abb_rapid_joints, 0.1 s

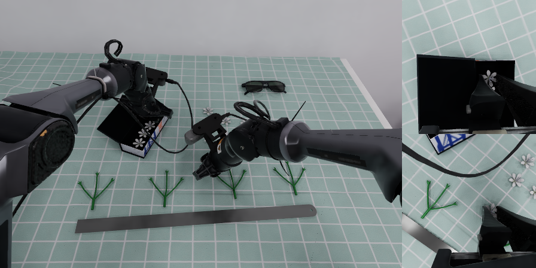R joints 40 112 -70 1 25 -1, 349 -9 20, 34 28 -90, 63 -77 0, 22. L joints -20 129 -103 -2 46 6, 506 149 19, 32 -12 -94, -35 -94 0, 27. Camera 26 34 542, 63 -3 -78, -1 -100 4
T_ROB_R: MoveAbsJ [39.8,112.4,-69.9,0.6,24.7,-0.6], vmax, fine, tool0;
T_ROB_R: g_MoveTo 21.6;
T_ROB_L: MoveAbsJ [-20.0,128.7,-102.5,-2.3,45.7,5.6], vmax, fine, tool0;
T_ROB_L: g_MoveTo 27.4;

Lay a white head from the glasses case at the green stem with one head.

T_ROB_R: MoveAbsJ [39.9,113.3,-70.2,0.5,24.8,-0.5], vmax, fine, tool0;
T_ROB_R: g_MoveTo 14.7;
T_ROB_L: MoveAbsJ [-20.1,128.8,-101.3,-2.4,43.9,5.8], vmax, fine, tool0;
T_ROB_L: g_MoveTo 27.2;
